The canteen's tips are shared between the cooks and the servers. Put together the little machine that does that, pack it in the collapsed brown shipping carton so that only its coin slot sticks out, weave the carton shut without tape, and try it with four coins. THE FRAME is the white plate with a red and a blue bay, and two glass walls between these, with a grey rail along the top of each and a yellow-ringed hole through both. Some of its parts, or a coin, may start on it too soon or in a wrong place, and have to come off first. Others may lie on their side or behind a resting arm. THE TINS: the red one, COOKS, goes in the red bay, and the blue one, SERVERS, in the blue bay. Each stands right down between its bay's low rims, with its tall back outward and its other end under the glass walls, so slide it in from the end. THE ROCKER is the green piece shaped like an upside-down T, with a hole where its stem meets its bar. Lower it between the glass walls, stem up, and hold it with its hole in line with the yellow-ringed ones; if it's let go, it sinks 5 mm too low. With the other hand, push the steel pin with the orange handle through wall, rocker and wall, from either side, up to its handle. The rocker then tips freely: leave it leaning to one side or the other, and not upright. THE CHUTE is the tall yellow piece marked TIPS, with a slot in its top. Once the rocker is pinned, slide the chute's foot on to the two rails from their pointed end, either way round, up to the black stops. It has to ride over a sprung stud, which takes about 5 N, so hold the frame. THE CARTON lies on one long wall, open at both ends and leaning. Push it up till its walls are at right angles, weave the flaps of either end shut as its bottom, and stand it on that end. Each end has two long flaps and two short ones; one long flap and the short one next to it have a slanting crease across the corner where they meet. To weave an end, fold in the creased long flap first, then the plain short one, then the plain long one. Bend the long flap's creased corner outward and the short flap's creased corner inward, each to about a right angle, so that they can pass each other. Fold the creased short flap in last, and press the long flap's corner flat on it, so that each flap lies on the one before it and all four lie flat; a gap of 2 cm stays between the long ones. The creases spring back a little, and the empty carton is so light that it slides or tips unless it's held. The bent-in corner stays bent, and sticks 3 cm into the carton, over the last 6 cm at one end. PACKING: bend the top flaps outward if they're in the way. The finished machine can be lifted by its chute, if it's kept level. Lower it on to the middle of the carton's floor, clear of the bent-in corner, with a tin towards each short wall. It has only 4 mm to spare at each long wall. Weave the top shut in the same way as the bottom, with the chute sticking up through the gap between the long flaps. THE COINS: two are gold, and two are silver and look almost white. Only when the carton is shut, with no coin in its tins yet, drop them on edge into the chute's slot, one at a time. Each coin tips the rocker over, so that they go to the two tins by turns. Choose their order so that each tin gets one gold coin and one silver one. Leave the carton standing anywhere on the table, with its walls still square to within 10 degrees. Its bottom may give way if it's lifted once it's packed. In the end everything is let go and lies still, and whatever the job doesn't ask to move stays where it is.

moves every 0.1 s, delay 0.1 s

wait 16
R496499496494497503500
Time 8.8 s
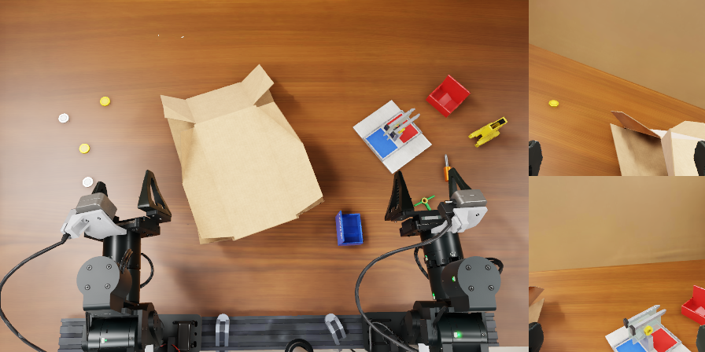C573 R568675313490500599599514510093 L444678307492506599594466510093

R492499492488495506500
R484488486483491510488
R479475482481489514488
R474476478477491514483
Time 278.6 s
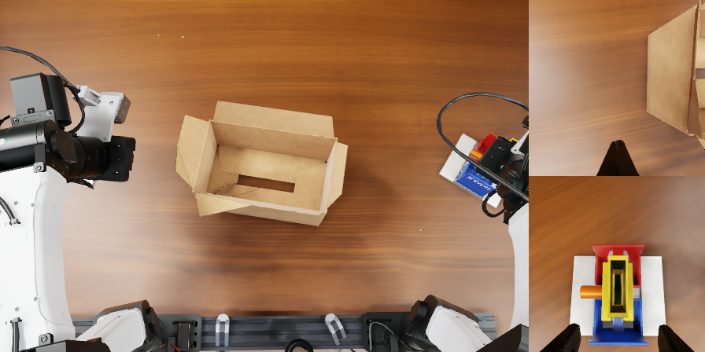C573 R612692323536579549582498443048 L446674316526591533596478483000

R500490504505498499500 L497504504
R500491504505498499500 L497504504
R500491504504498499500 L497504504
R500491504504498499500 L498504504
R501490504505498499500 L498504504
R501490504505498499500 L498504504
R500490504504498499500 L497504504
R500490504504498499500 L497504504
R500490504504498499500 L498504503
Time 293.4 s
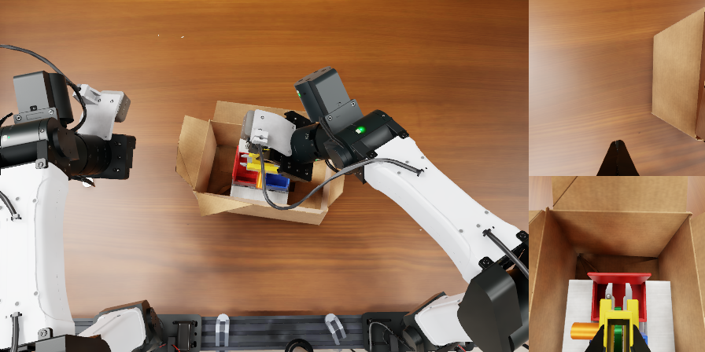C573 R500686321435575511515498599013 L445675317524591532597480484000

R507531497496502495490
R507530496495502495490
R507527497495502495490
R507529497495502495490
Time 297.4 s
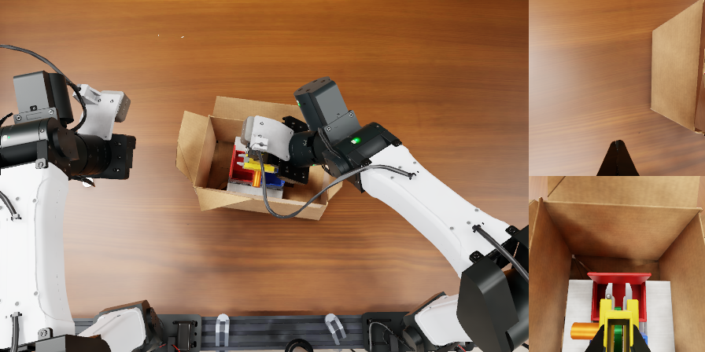C573 R499690322432572515515493599013 L445675317524591532597480484000

R505527494496500497490
R505525495496500497490
R505525494495500497490
R505523494495500497490
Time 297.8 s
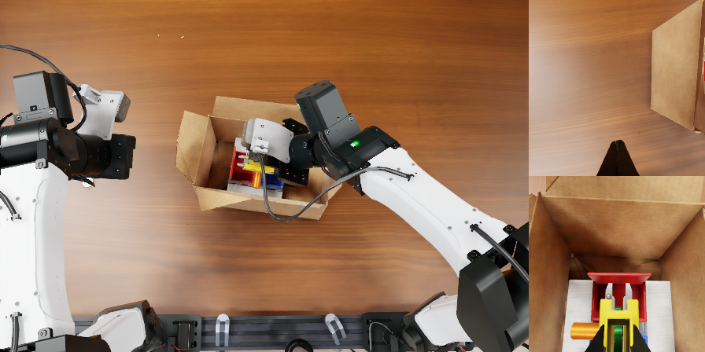C573 R499692322432571516515492599013 L445675317524591532597480484000

R505523494495500497490
R505523494495500497490
R505523495495500497490
R505522495495500497490
R505519496496501497490
R504516497497501497490
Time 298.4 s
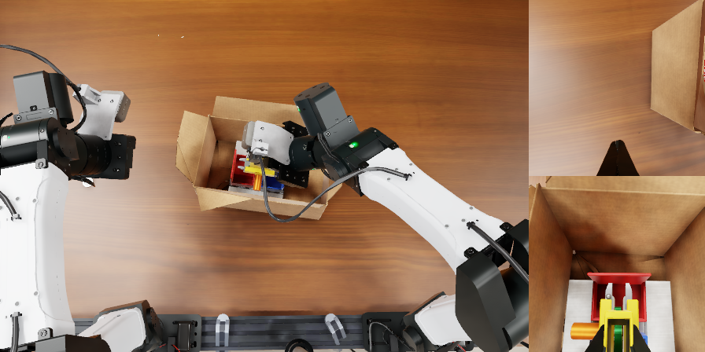C573 R499694322432572515514494599013 L445675317524591532597480484000

R504515497497501497490
R504514497497500498490
R504514497497500498490
R504514497497500498490
R504514497497501498490
R504514497497501498490
R504512497497501498490
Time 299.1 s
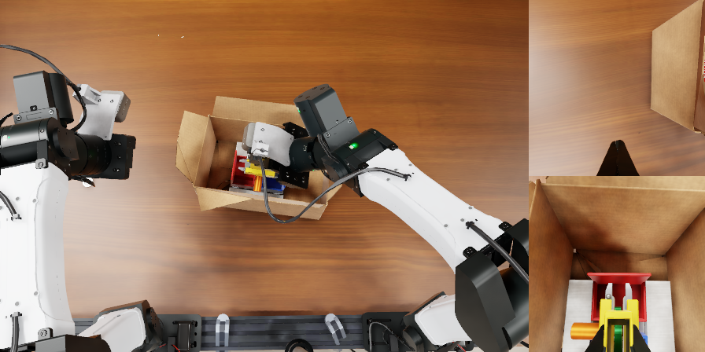C573 R499695321432572514514494599013 L445675317524591532597480484000

R503511498498500498490
R503511499498500498490
R503511499498500498490
R503511499498501498490
R503511499498501498490
R503511499497501498490
R503511498497501498490
R503510499498500498490
R503510498498500498490
R503510499498501498490
R502507500496501497490
R502504502495501496490
R501499505495501495490
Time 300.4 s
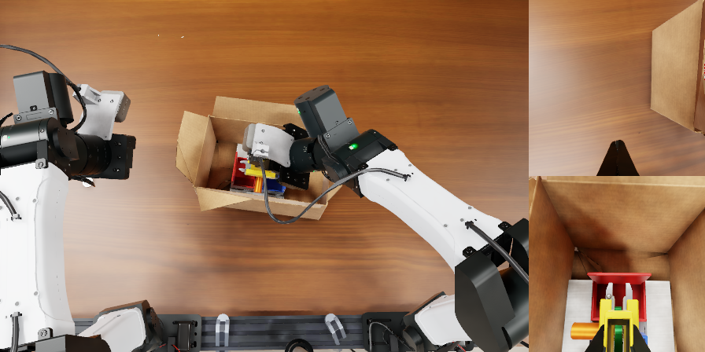C573 R500695321433573513514496599013 L445675317524591532597480484000

R499494509497501496490
R501492511499501497490
R504492511500501497490
R504495510
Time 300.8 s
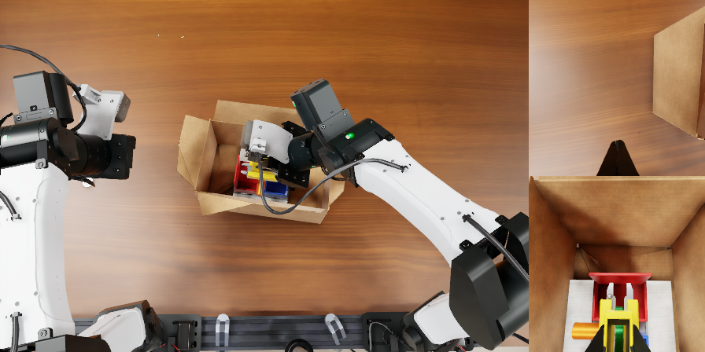C573 R500694320436576508514501599013 L445675317524591532597480484000

R505499508
R508501508
R509502507
R508502506
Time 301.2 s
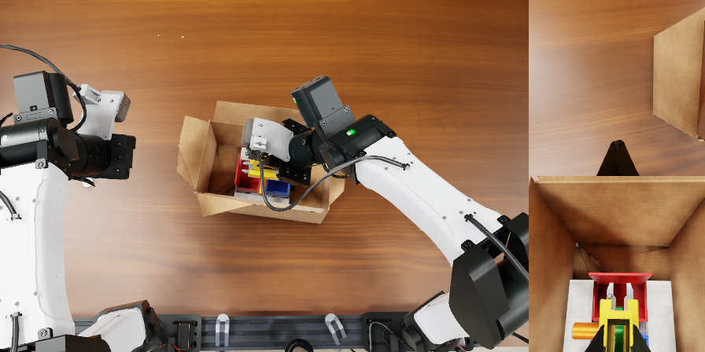C573 R501694321436577508513500599013 L445675317524591532597480484000

R506502504
R505501503
R505501503
R505501503
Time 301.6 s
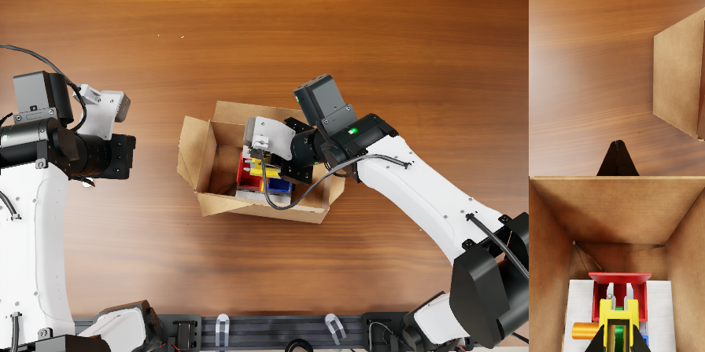C573 R501694321436577509513500599013 L445675317524591532597480484000

R504501503
R504501503
R503501503
R503501503
R503501503
R503501503
R503501503
R503501503
R502501502
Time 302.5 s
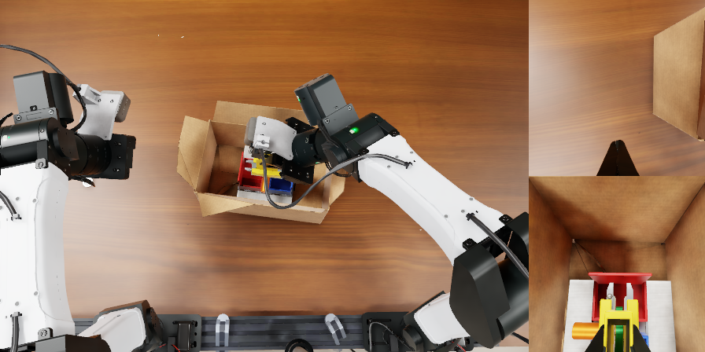C573 R502694322437577509514500599013 L445675317524591532597480484000

R501500502
R501500502
R501500502
R501500502
R500500502
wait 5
R501502502
R501504501
R502507501
R502509500
R503512499499500499490
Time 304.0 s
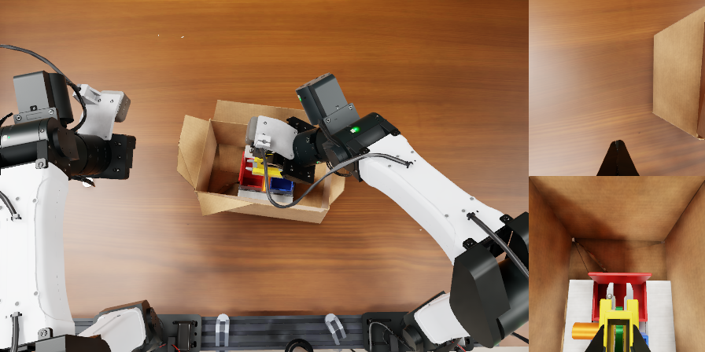C573 R502694322437577509514500599013 L445675317524591532597480484000

R504515497
R505515496
R504514496
R504512495
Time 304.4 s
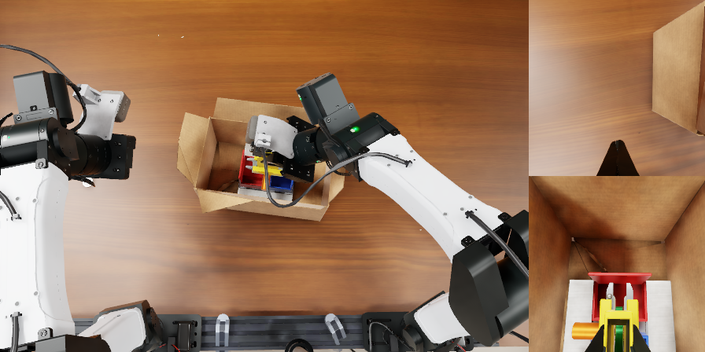C573 R502694323437577510514499599013 L445675317524591532597480484000

R503511495
R503511495
R503511496
R503511495
R503511495
R503511495
R503511495
R503511495
R503509496
R502505498
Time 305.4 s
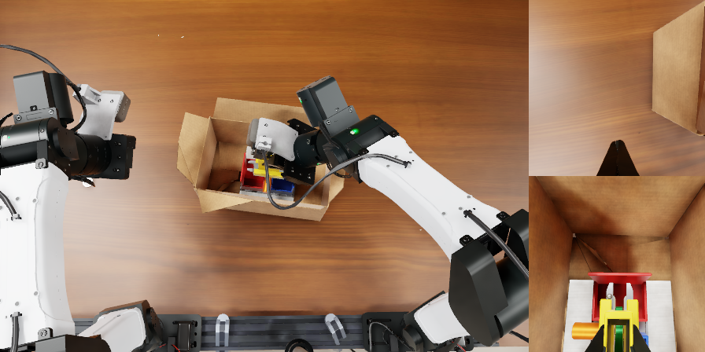C573 R503696322437577509514500599013 L445675317524591532597480484000

R501503499
R501503499
R501503499
R501503499
R501503499
R501503499
R501502499
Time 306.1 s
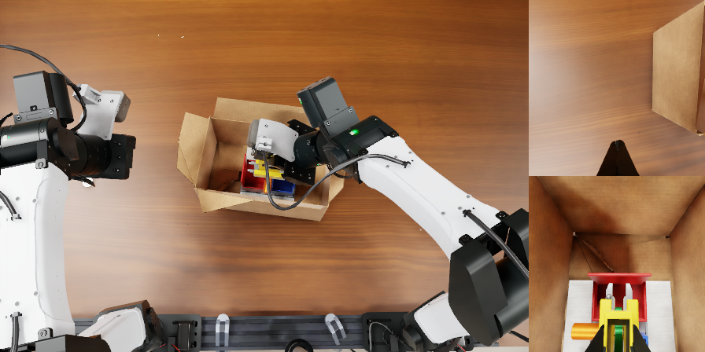C573 R503697322437577509514500599013 L445675317524591532597480484000

R501502499
R501502499
R501502499
R501502499499500500524
R501502499499500500524
R501502499499499500518
R500503498
R500503498
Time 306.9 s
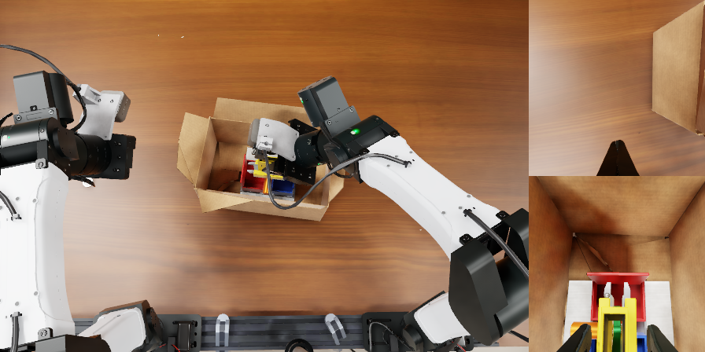C573 R503696322437577509514500599035 L445675317524591532597480484000

R500503498
R504477501502500501500 L507498495499507500500
R508451504505500502500 L514495491499513500500
R520429504508501504500 L521492488500519500500
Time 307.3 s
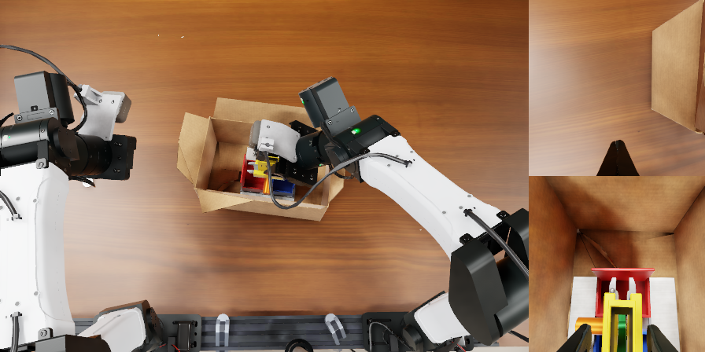C573 R504697321437578507513502599035 L446675316525592532597480484000

R528412505511501506500 L523487490503523500500
R540414497510505506500 L521494495504519500500
R544421493509508505500 L518501500505515500500
R549432488506512504500 L511503501504509499500
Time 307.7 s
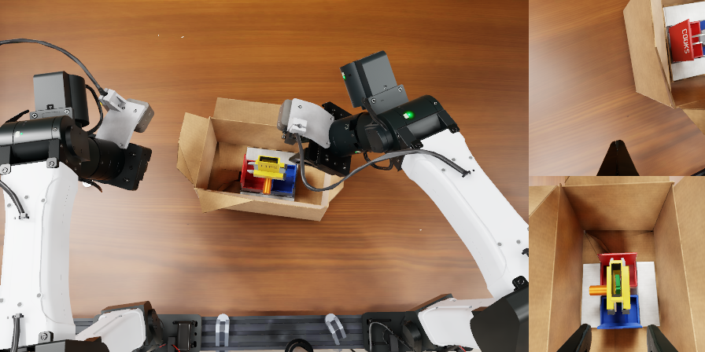C573 R517675320437577511519501598035 L453675313530592524592479466000

R551439488505515504500 L507503498501505499500
R558455486503520505500 L504502496500503499500
R565467485503525505500 L504501497
R570476482503530505500 L503501497
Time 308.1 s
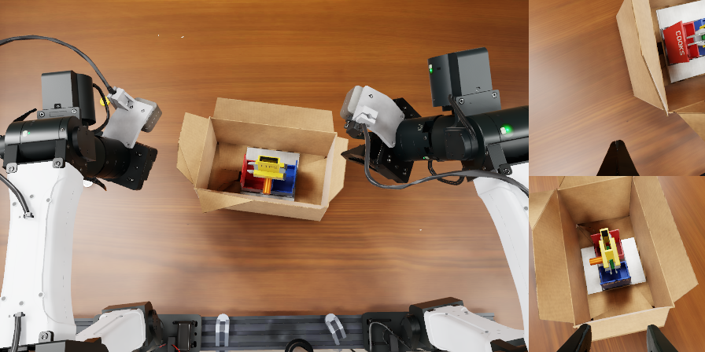C573 R537659316439575526540501592035 L454675313531592524590480462000

R571485479503532504500 L503501497
R570493478503535504500 L503501497
R569498479503536504500 L503501497
R568506479503536504500 L503501497
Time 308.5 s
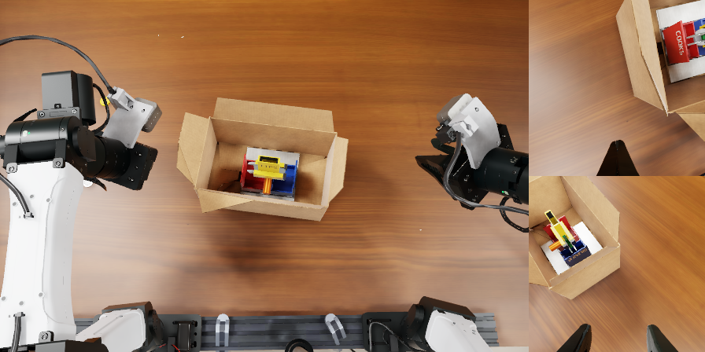C573 R564654311453571553575500567035 L454675313531592524590480462000

R566512480504536503500 L503501497
R560528481504532503500 L502500498
R556539483505529502500 L501499498
R547545485503524502500
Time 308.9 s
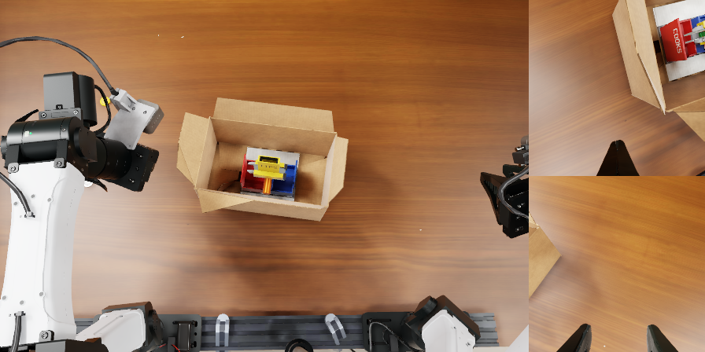C573 R590660305480567571596500527035 L455676313532592524589479460000

R540545486503520502500
R523540491502513502500
R510537494501507502500
R500522497501503502500
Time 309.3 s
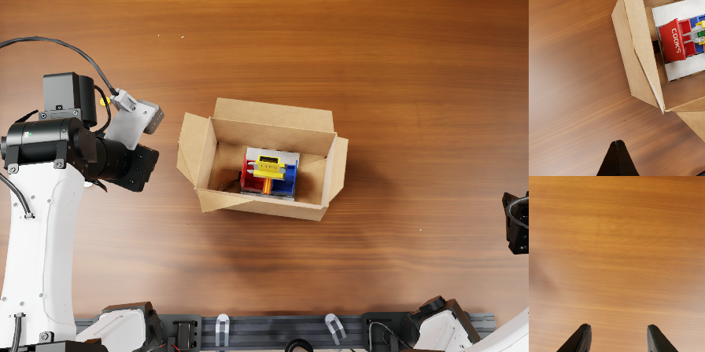C573 R604676301496565576600499505035 L455675313532592524589479460000

R498509498
R498500499
R498499500
R498499499
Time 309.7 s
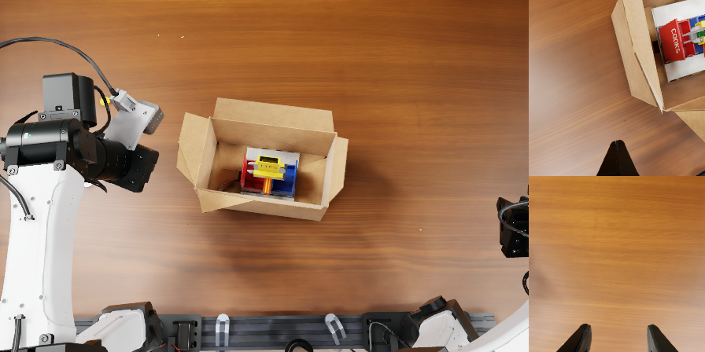C573 R604680301497564576600500504035 L455675313532592524589480460000

R498500499
R498500499
R497500499
R497500499
R497500499
R497500500
R498500500
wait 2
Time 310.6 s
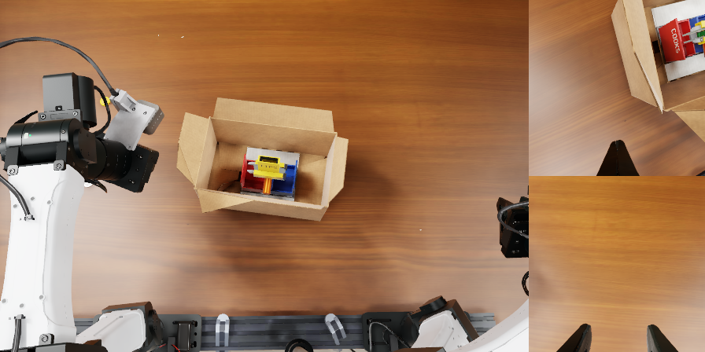C573 R604680301497564577600500503035 L455675313532592524589480460000

hold
L507510503
L513521505
L518524507
L519521506
L521500507502497500500
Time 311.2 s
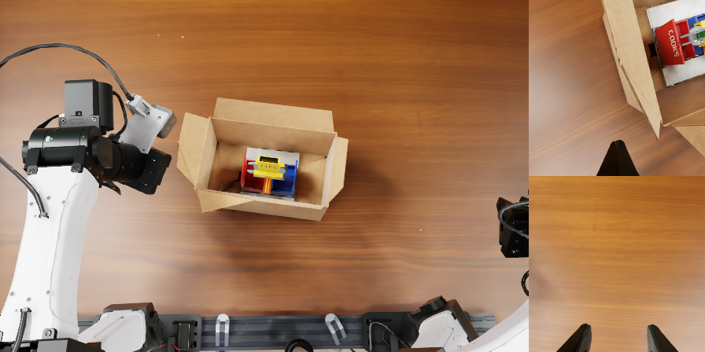C573 R604680301497564577600501503035 L460681314533591524588479457000

L523483508504496500500
L527482505503496501500
L529484504503495501500
L529496504501495501500
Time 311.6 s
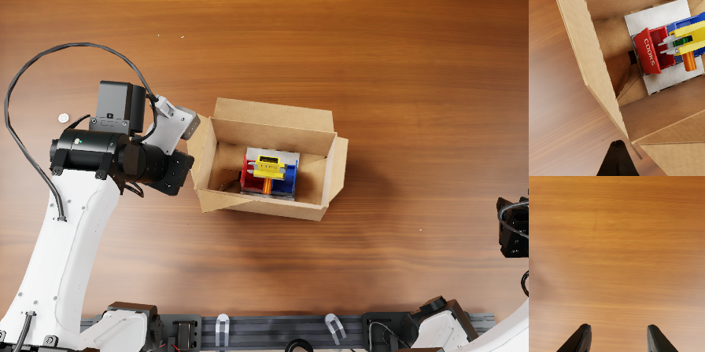C573 R604680301497564577600501502035 L469680313534591523587479455000

L527506505499494501500
L516507506499494501500
L508515511498494502500
L503520516498495502500
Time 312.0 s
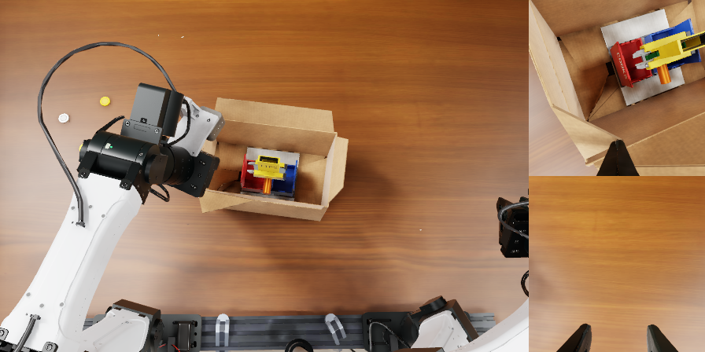C573 R604680301497564577600501502035 L478680313535590525587479456000

L502520515498496503500
L500515509498497503500
L499509505498497503500
L498500501499498503500
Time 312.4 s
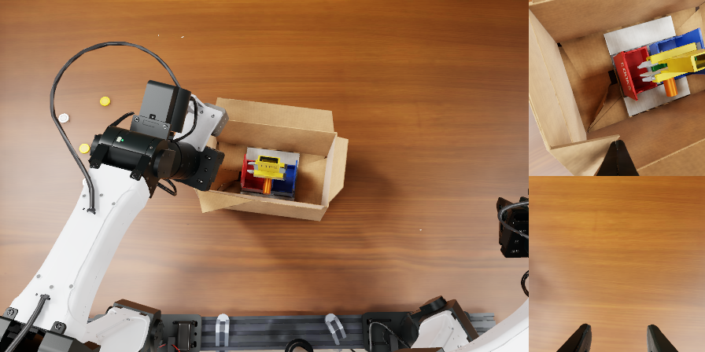C573 R604680301497564577600501502035 L479684316534591525588478457000

L497492498499498503500
L496486496499498502500
L497477500502498501500
L499477506505498501500
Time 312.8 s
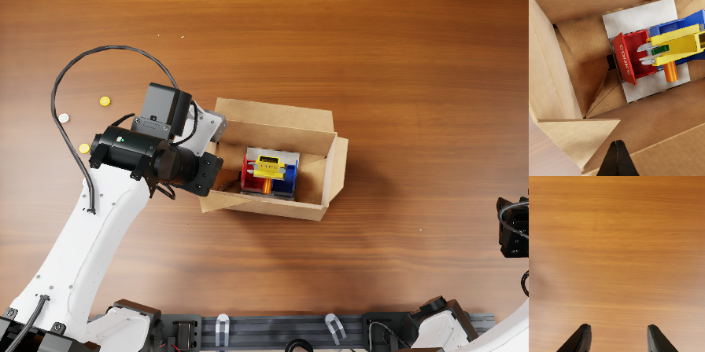C573 R604680301497564577600501502035 L478684313533592520588478459000

L500482509506498500500
L500488508504498501500
L499490508503498501500
L499490508504498501500
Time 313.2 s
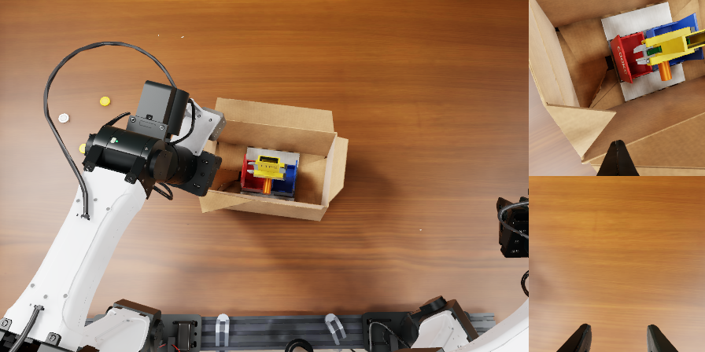C573 R604680301497564577600501502035 L478681312533592521588478458000

L500490509504498501500
L500491508504498501500
L500491508504498501500
L500491508504498501500
L499491508504498501500
L499491508504498501500
L500491508504498501500
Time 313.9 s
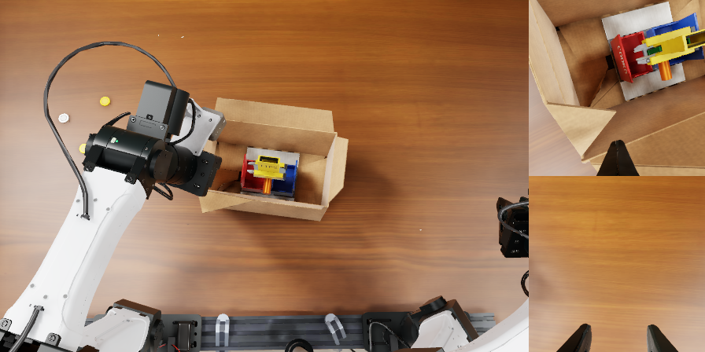C573 R604680301497564577600501502035 L478681312533592521588478459000

L500491508503498501500
L500491508503499500500
L500492507503499500500
L500494506
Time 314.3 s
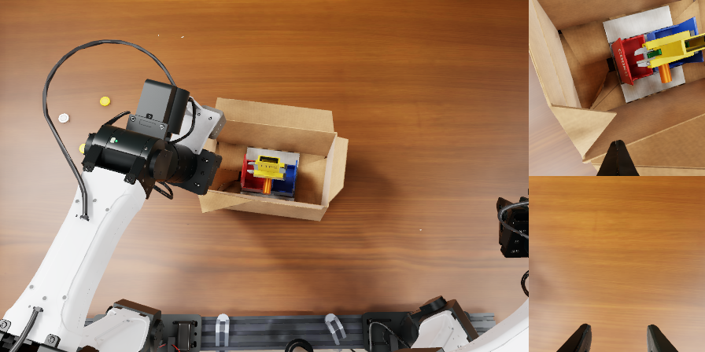C573 R604680301497564577600501502035 L478680313532592522589479459000

L500494506
L498487496500496504500
L497479486498492507500
L496477477496490510500
L493480474496488512500
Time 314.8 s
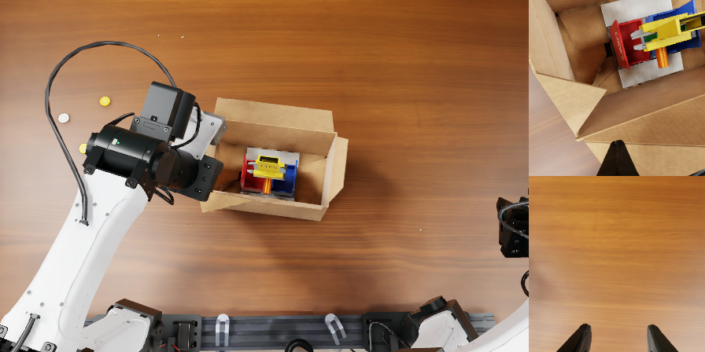C573 R604680301497564577600501502035 L478678307528594517590481461000

L493498482496489511500
L494512492497490509500
L497524497498492506500
L501532495499494505500
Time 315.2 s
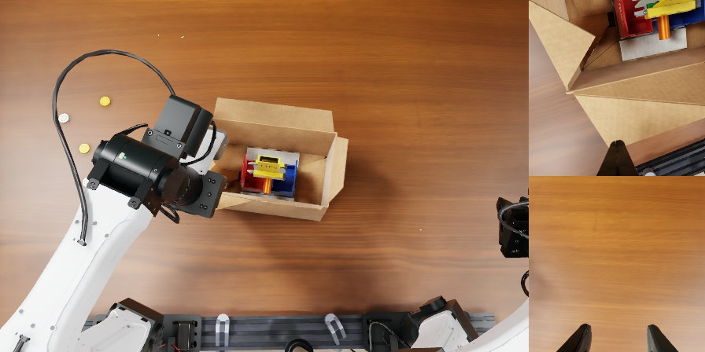C573 R604680301497564577600501502035 L478675300520597514594486467000

L501524497500496504500
L501520496500497503500
L502518498501497502500
L503520496499498502500
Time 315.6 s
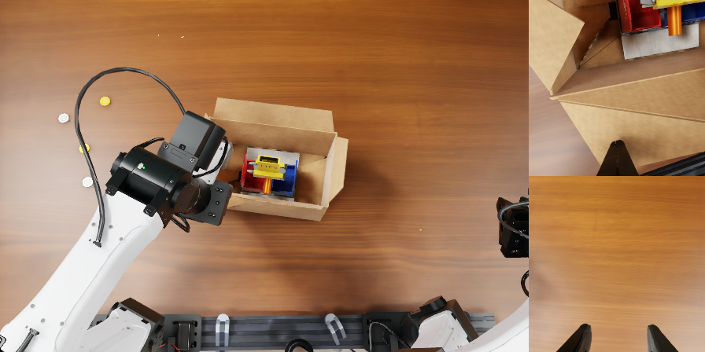C573 R604680301497564577600501502035 L479684299517598514595488470000

L501516497499498503500
L501514500499498503500
L502514502499498502500
L503514503499498502500
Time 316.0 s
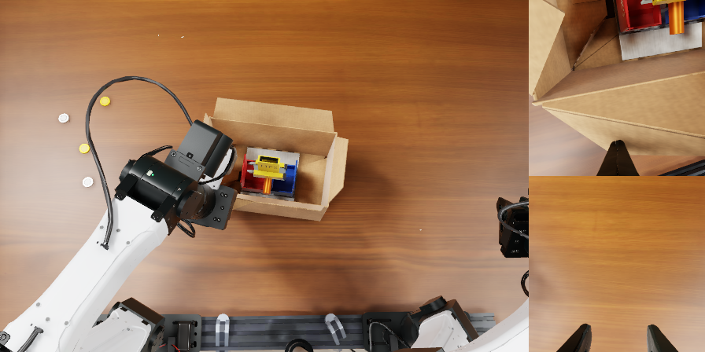C573 R604680301497564577600501502035 L481687298517597515595488471000

L503514504498499502500
L503515505498499503500
L504515505498499503500
L503514504498499503500
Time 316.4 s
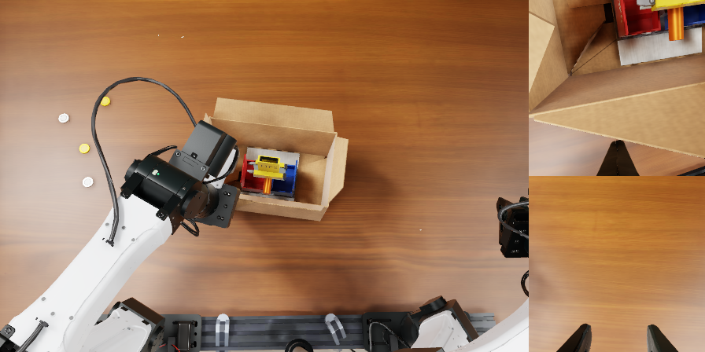C573 R604680301497564577600501502035 L482688299517597516595488471000

L501512503498499502500
L500510503
L500509502
L499509502
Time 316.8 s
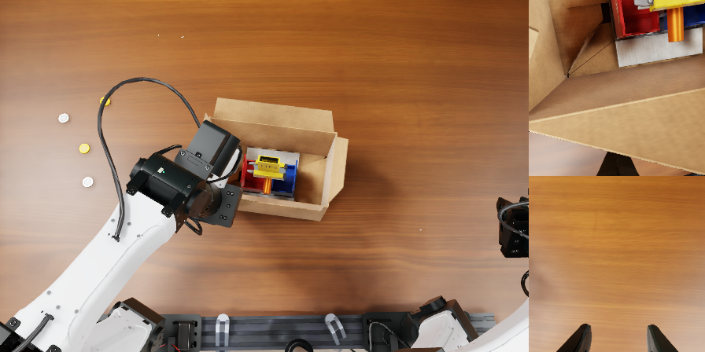C573 R604680301497564577600501502035 L483690300516598515595488471000

L499509502499498502500
L499509503
L499508503
L499508503
L499508503
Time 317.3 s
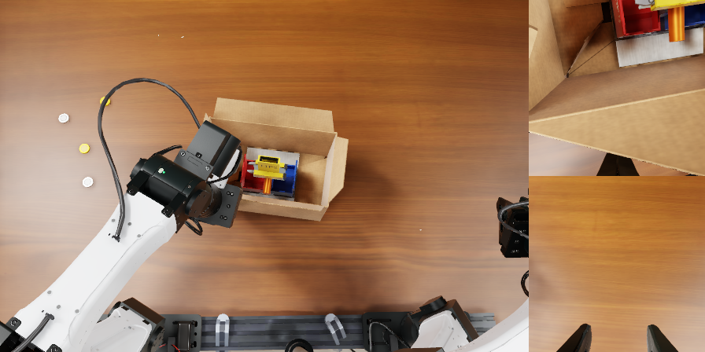C573 R604680301497564577600501502035 L483690300516598515595488471000

L499508503
L499508503
L499508503
L499506501
L499504501
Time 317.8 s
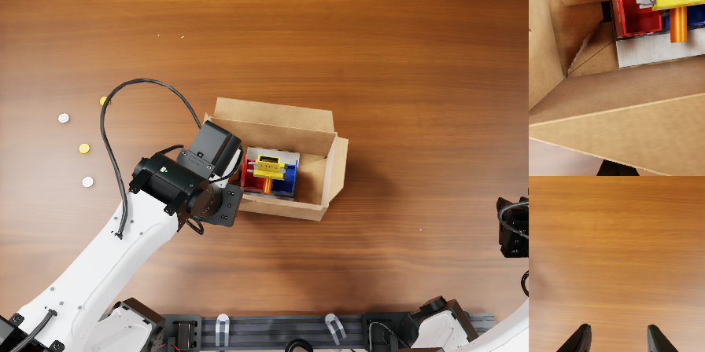C573 R604680301497564577600501502035 L483691300516598514595488472000

L499502501
L499501501
hold
hold
L499501501
L499501501
hold
L499501501
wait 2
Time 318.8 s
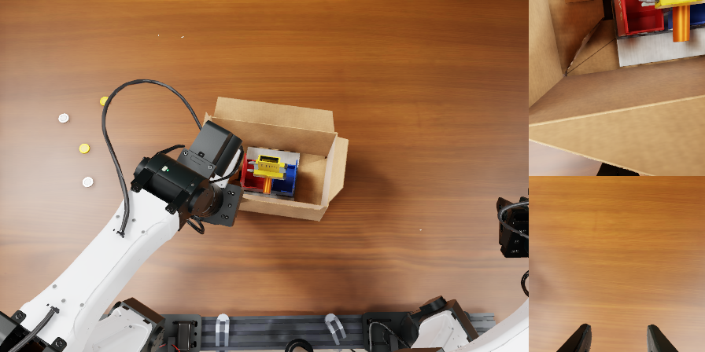C573 R604680301497564577600501502035 L483692300516598514595489473000

hold
hold
L499477500503500499500
L499454500507500496500
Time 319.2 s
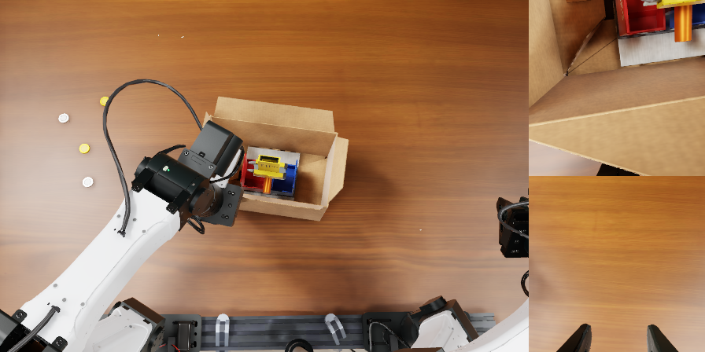C573 R604680301497564577600501502035 L482692300515598514596490473000

L505446497506498496500
L511447495506496496500
L525454489500488500500
L537457486497481503500
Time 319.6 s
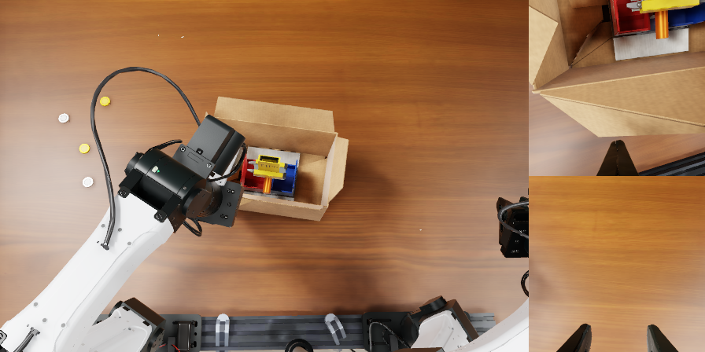C573 R604680301497564577600501502035 L483681298515598516596490473000

L549468486499471504500
L552480484501462505500
L544496484504460505500
L537506488507460503500
